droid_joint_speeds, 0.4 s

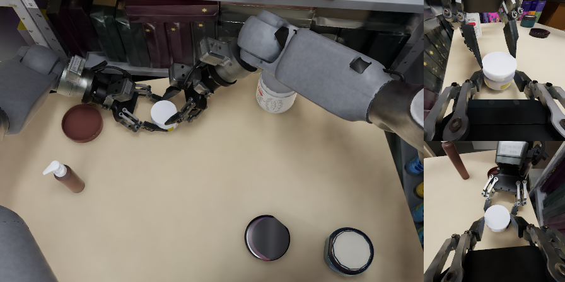R joints 23 89 -82 51 61 -5 -53, 496 240 53, -23 64 -73, 94 34 0, 58. L joints 165 47 -83 -43 -90 -42 82, 493 241 18, -6 -90 -43, -100 6 1, 59. Camera 97 78 928, 36 5 -93, 14 -99 0

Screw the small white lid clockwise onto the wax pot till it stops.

[0.02, -0.09, 0.02, 0.21, 0.06, -0.17, 0.23, 0.50, -0.02, -0.03, 0.01, -0.08, 0.05, 0.00, -0.10, 0.36]
